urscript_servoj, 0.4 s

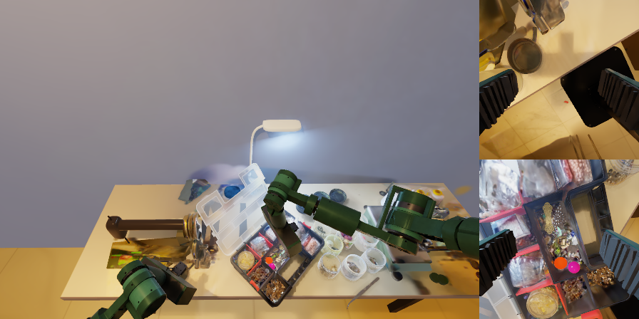R joints -50 92 39 -61 18 97 122, 419 -148 134, 11 -23 -97, -90 -44 1, 80. L joints 87 106 -60 -95 15 91 -13, 287 189 117, 22 -13 -97, -50 -86 0, 80. Torso joints 91. Base. Camera 58 -1 899, 71 1 -71, 1 -100 -1
servoj([-0.8648, 1.5971, 0.6784, -1.0591, 0.3090, 1.6970, 2.1302]) # right
rq_move(0) # right
servoj([1.5173, 1.8516, -1.0477, -1.6576, 0.2668, 1.5811, -0.2250]) # left
rq_move(0) # left
set_torso([0.091])
set_base([0.000, 0.000, 0.0000])

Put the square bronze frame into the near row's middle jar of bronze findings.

servoj([-0.8728, 1.6137, 0.6688, -1.0567, 0.2958, 1.6927, 2.1465]) # right
rq_move(131) # right
